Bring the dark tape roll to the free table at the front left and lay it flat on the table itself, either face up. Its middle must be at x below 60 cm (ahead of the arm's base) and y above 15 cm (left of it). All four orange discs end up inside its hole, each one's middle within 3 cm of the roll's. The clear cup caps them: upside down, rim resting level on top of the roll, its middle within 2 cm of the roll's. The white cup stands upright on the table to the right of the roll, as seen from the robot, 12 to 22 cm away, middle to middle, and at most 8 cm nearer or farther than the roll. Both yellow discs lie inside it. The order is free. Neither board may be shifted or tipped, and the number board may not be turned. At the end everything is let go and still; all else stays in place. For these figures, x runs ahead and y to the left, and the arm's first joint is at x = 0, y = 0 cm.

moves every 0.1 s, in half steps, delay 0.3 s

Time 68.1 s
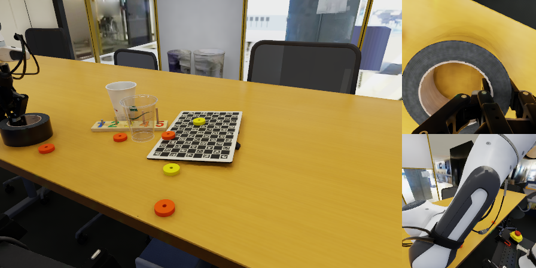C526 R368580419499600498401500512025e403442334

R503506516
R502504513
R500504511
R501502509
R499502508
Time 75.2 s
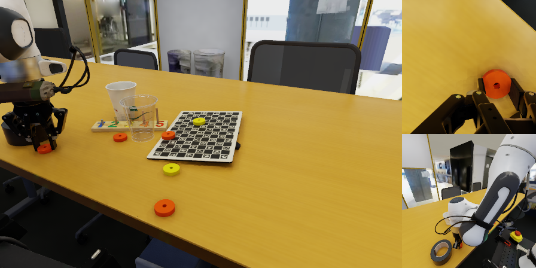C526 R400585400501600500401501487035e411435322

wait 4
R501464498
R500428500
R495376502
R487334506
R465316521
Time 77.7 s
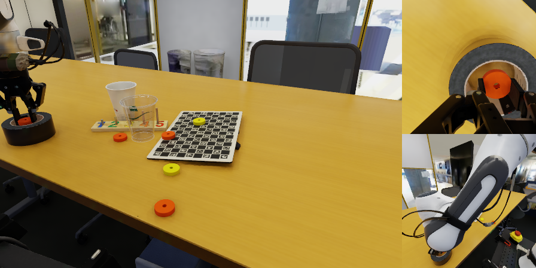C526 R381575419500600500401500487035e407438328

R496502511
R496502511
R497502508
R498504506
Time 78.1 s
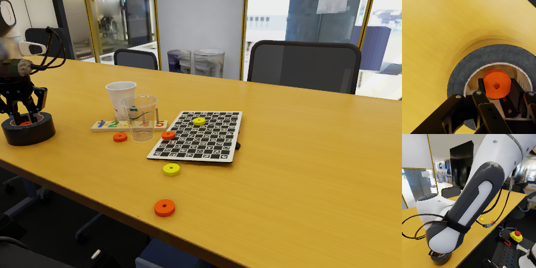C526 R381577419500600501401500487035e407439330

hold
hold
hold
hold
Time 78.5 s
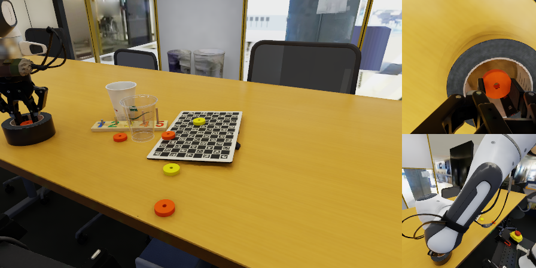C526 R380577420500600501401500487035e407439331

R501498496
R501498496
R501498496
R501498496
R501498496
R501498496
R501498496
R501498496
R501498498
R501498498
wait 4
R501496498500498500514
hold
hold
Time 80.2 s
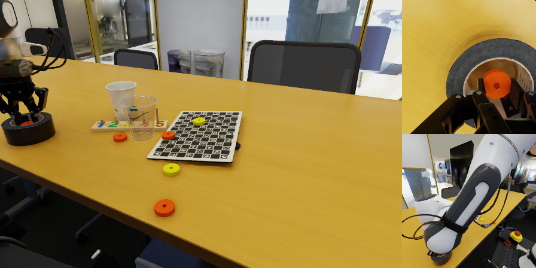C526 R380578420500600500401500487035e406440331

R498498499500500500496
hold
hold
hold
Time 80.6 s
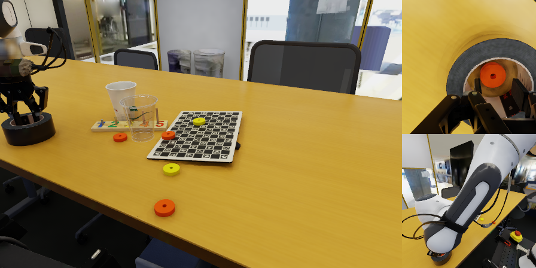C526 R380577420500600500401500487043e406440331

hold
hold
hold
hold
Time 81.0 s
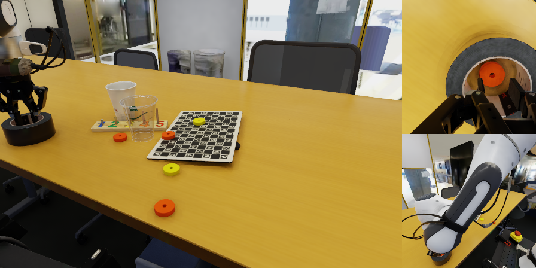C526 R380577420500600500401500487036e406440331

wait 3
R503468499500504500500
R503432499502510501500
R535402498506536496500
R564384493511560493500
R603402486513578492500
R633430478516584491500
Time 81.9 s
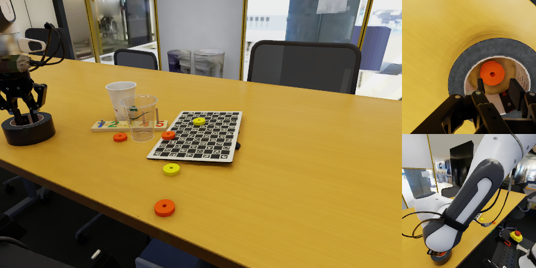C526 R381573420501600501401501490036e407438328

R651462471517588489500
R658484470517588489500
R653498472519588490500
R649506477520588490500
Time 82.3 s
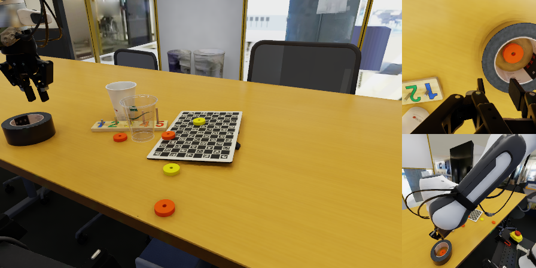C526 R395559420507600505404505527036e409433317

R643522480520588490500
R640534483520588490500
R624560487520586490500
R606582494520584492500
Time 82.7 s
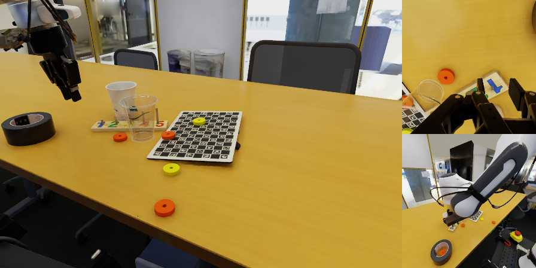C526 R419558416517598507426508567036e412431312

R571594502517570493500
R543596509514558497500
R519570513510536497500
R508542518506520500500
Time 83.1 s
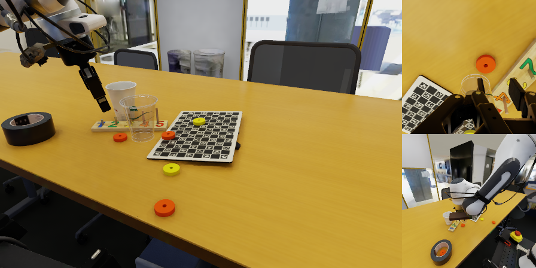C526 R438565413527596506462505592036e415432314

R504520523506508500500
R504508525506504500500
R503506522
R501506520
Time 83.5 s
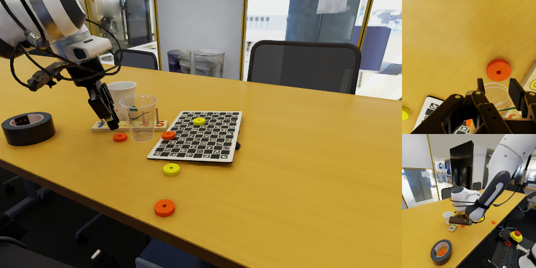C526 R442574411529596504481502598036e417435321

R501508515
R500508511
R500506506
R499502504
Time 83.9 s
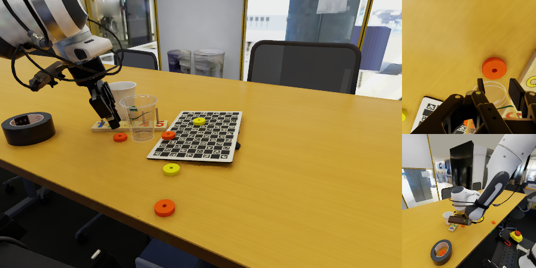C526 R442574413529595505482500598036e417435322

hold
hold
hold
R499498496
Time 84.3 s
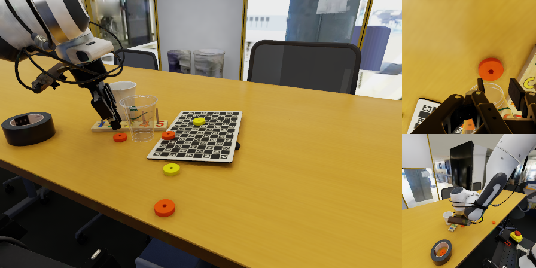C526 R442575414529595506482500598036e417436324

R499498496
R499498496
R499498496
R499498496
R499498496
R499498496
R499498496
R499498496
R499498496
R499498496
R499498496
R506520496498500499511
R512540496498500499511
R511552498499500502509
R509560503
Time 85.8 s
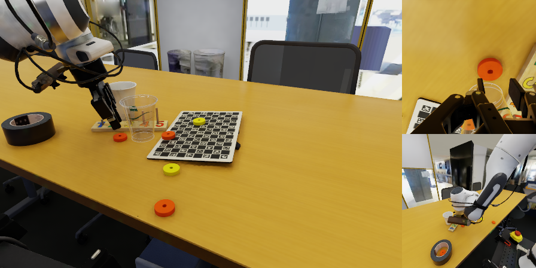C526 R442575414529595506482500598038e417436324

R506550506
R503536510
R502522511
R503512514
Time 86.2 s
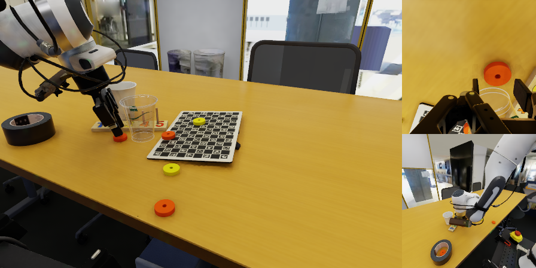C526 R444580413529595505482500598048e418437326

R503510514
R503510514
R504510512
R504508512
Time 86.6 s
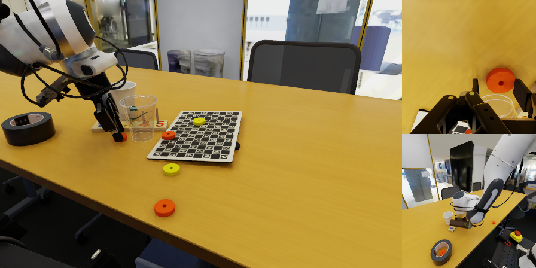C526 R444583412529596505482500598048e418438328

R503506510
R502504505
hold
hold
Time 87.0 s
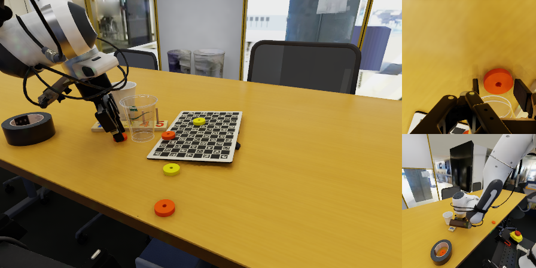C526 R444583413529596505482500598048e418439329

hold
hold
hold
hold
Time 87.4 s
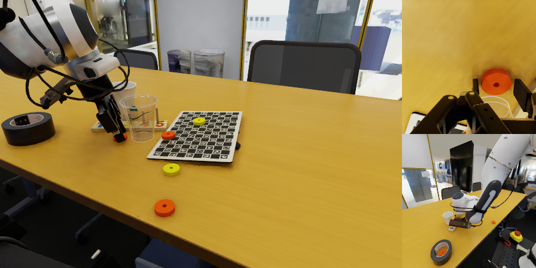C526 R444584414529596505482500598048e418439330

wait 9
R501496498500500500460
R501496498500500500460
R501498498500500500460
R499498497498500499464
R499500496498498499465
R499500496498500499465
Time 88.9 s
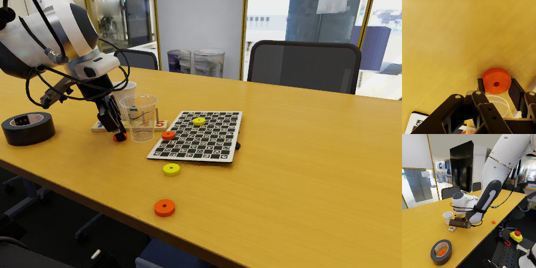C526 R444584414529596506482500598035e418439330

R501500496498500499466
hold
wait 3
R489466502497488501490
R478434507497476503490
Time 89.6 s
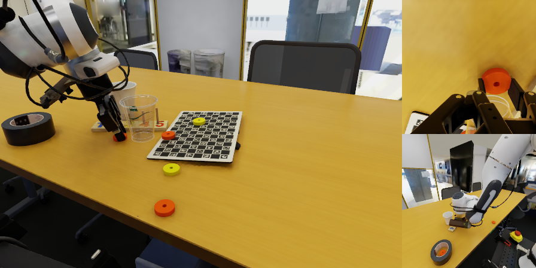C526 R444584414529596505482500598035e418439330

R457394512492454505490
R438366514488436510490
R411364510487422512490
R392372510486416514490
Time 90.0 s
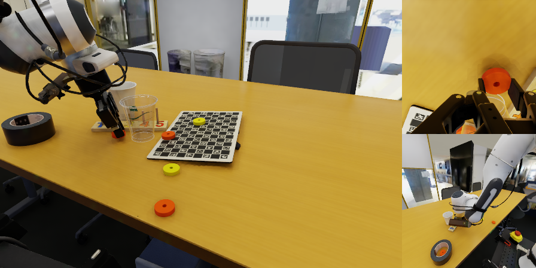C526 R443582415529596506478501598035e418438328

R370402506484414514490
R356428505484414514490
R342460509484414515490
R333482514484414515490
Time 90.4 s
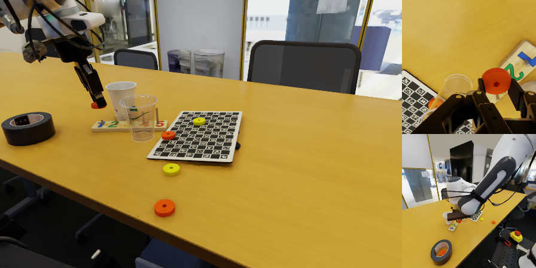C526 R430560418521597509442505581035e414432315

R338498520484416515490
R343510522484418514490
R356528527484424514490
R366542530484430514490
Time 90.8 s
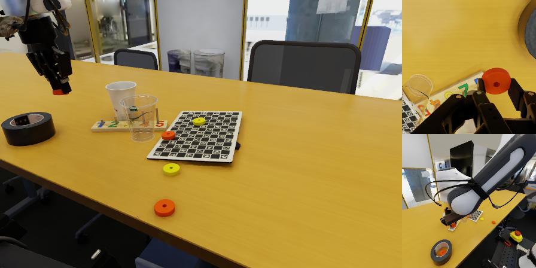C526 R407553417512599508413506549035e411430309

R398568529487442512490
R425586530487452512490
R456594529492470510490
R471596532497482509490
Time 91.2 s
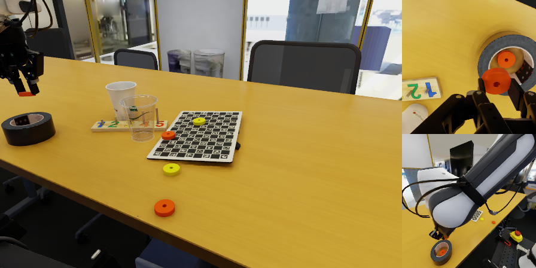C526 R387555417505600504401505512035e408432313

R480586533499492508490
R485576531501496504490
R488562532
R493550531
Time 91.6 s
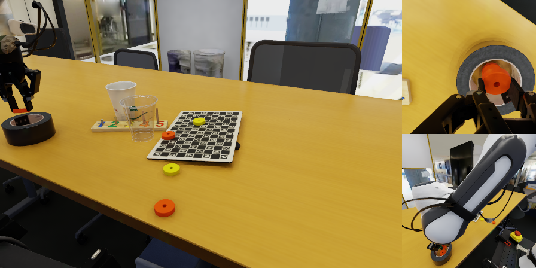C526 R382567417502600499400502497035e407435322

R493536531
R492528527
R492520527
R492516527
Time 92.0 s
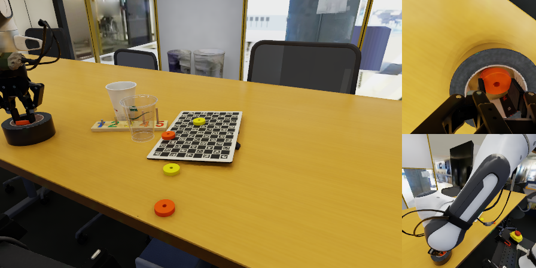C526 R381574417501600499400501496035e407438327

R492512527
R494512523
R496510516
R497506509
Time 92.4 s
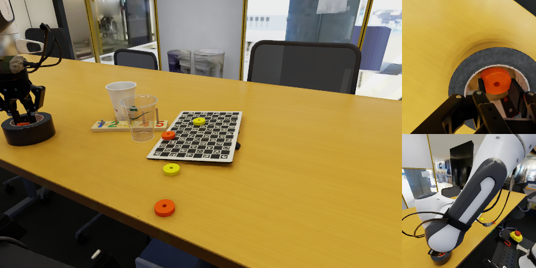C526 R381575418501600499400501495035e407439329

R499502504
hold
R501496498
R501496496
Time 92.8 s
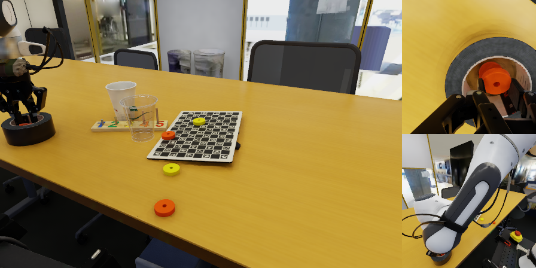C526 R380577421500600500400500495035e407440331

R501496496
R501496496
R501496496
R501496496
R501498496
R501498496
R501498496
R501498496
R501498496
R501498496
R502498494
R502500494
R502500494
R501500496
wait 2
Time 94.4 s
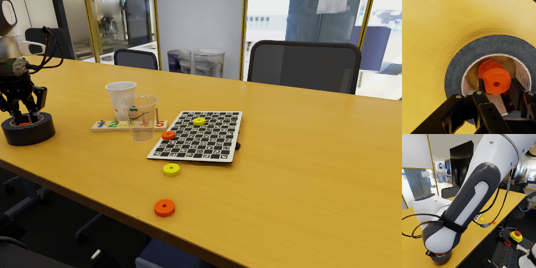C526 R380577421501600500400501496035e407440331

hold
R500500500499500502514
hold
hold
R500500500499500502496
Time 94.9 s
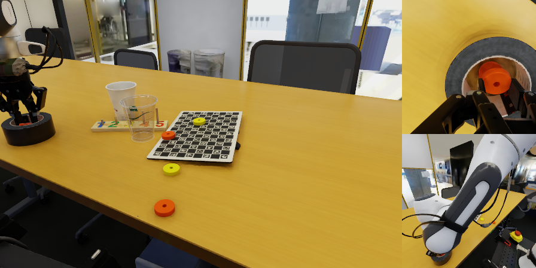C526 R380577420501600500400501495035e407440331

hold
hold
hold
hold
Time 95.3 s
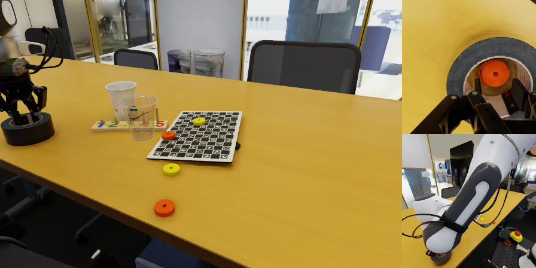C526 R380577420501600500400501496040e407440331

hold
hold
hold
hold
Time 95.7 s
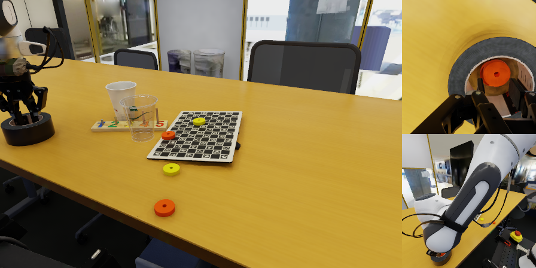C526 R380577420500600500400500496036e407440331

hold
hold
R500468500502498501500
R500434500502496501500
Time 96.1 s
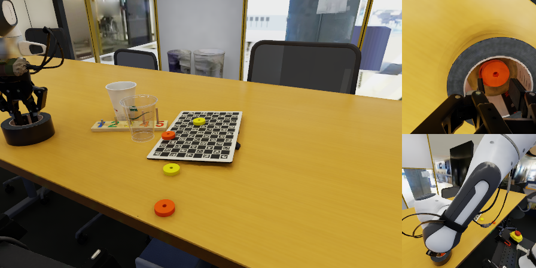C526 R380577420500600500400500496036e407440331

R532402477506482502500
R564382457508468503500
R605398427509458503500
R632420405511454504500
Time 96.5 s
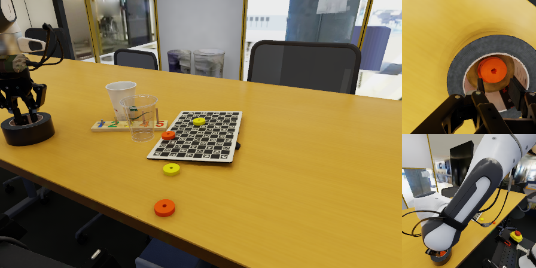C526 R380573421499600501400499494036e407438328

R644448390513452505500
R648466385513450505500
R646476391515450505500
R646482397517450506500
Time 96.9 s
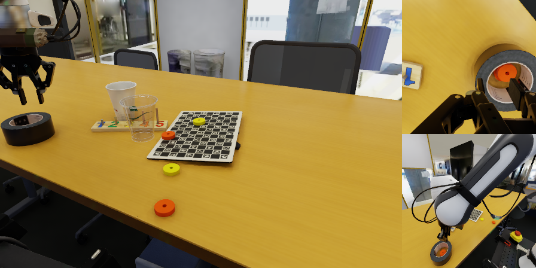C526 R393559414495600504404496474036e410431312

R646488408519450507500
R647492417519450507500
R650500431519450507500
R653506441517450506500
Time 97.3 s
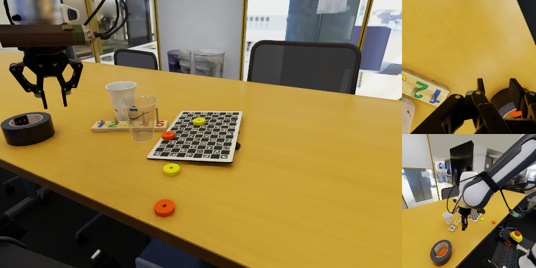C526 R416556398490599506414494450036e412428294

R657516461516450508500
R661524479514450507500
R660540511512450509500
R666552541509452505500
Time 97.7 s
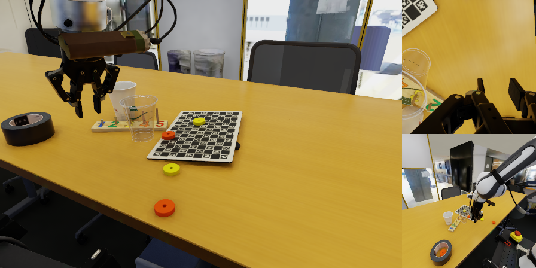C526 R439556386484598511429496429036e415428286

R652566587504466501500
R635580621496478499500
R594582640492488497500
R561580650491492497500
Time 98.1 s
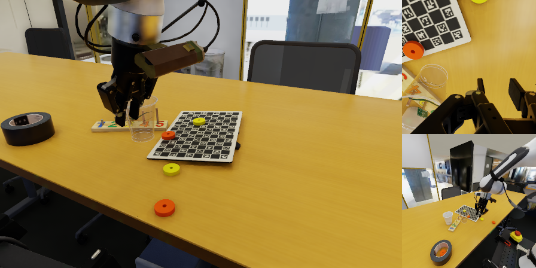C526 R460559384475595517448501415036e421429293

R533566633491494497500
R516550614493496495500
R514532579495498496500
R514518550
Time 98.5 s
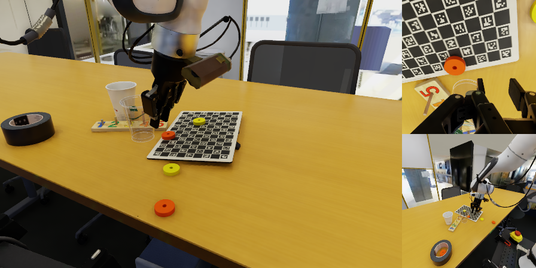C526 R472567397474595516452502412036e426434315

R515508529
R512504519
R511502517
R510504512
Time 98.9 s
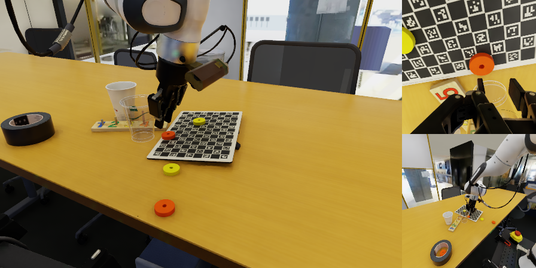C526 R472573409475596514455501411036e427439328

R508506507
R506506502
R502504501
hold
